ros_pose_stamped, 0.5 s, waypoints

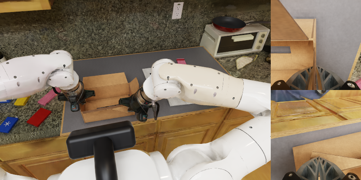R 355 -100 162, 37 32 -87, 0 94 34, 0. L 450 109 140, 34 1 -94, -2 100 1, 3. Camera -118 -31 735, 71 -14 -69, -19 -98 0
right_pose: {position: {x: 0.3548, y: -0.0999, z: 0.1617}, orientation: {x: 0.033, y: 0.967, z: 0.171, w: 0.186}}
right_gripper: {position: 0.0000}
left_pose: {position: {x: 0.4502, y: 0.1092, z: 0.1396}, orientation: {x: -0.007, y: 0.985, z: 0.004, w: 0.171}}
left_gripper: {position: 0.0029}

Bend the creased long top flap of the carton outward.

right_pose: {position: {x: 0.3456, y: -0.1075, z: 0.1875}, orientation: {x: 0.033, y: 0.968, z: 0.169, w: 0.183}}
left_pose: {position: {x: 0.4505, y: 0.1094, z: 0.1399}, orientation: {x: -0.013, y: 0.986, z: 0.006, w: 0.167}}
left_gripper: {position: 0.0000}
